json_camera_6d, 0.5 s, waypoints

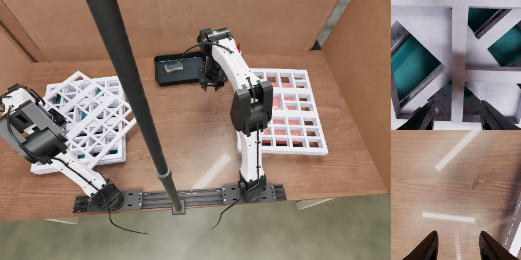R 61 -165 868, 0 42 91, 100 -7 3, 38. L -554 6 886, -5 43 90, 58 -73 38, 40. Camera 873, -1 -47 -88
{"right": {"position": [0.061, -0.165, 0.868], "rotation": [-0.079, -0.905, 0.418, 0.997, -0.071, 0.035], "gripper": 0.038}, "left": {"position": [-0.554, 0.006, 0.886], "rotation": [-0.816, -0.537, 0.214, 0.576, -0.726, 0.375], "gripper": 0.040}}

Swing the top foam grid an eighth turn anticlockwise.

{"right": {"position": [0.021, -0.166, 0.868], "rotation": [-0.086, -0.907, 0.412, 0.996, -0.081, 0.028], "gripper": 0.039}, "left": {"position": [-0.554, 0.007, 0.889], "rotation": [-0.817, -0.532, 0.223, 0.576, -0.724, 0.381], "gripper": 0.040}}
